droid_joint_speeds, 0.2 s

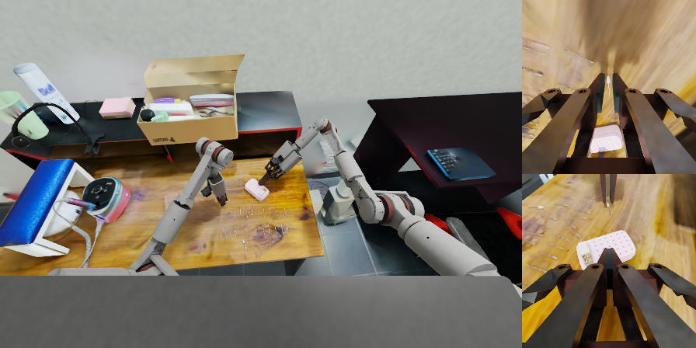R joints 148 -98 -84 -23 33 98 -112, 584 -13 43, -31 63 -71, 90 44 0, 0. L joints -102 -108 124 -95 9 115 -156, 505 145 27, 0 0 -100, 85 53 0, 11. Torso joints 624. Base. Head 0 55. Camera 114 -3 765, 58 -1 -82, 0 -100 1

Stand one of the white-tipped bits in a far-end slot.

[0.00, 0.00, 0.00, 0.00, 0.00, 0.00, 0.00, 1.00, 0.01, 0.00, 0.00, 0.04, 0.00, -0.04, 0.00, 0.86, 0.000, 0.000, 0.000, 0.00, 0.00, 0.00]
